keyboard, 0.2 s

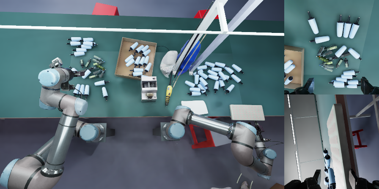R 1067 1255 89, 1 16 99, -16 98 -16, 56. L -387 889 376, -2 88 47, -100 -1 -3, 87. Camera 1297, 6 96 26, 100 -6 0

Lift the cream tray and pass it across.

R> d1 f4 s1 i1 q1 l1 x1
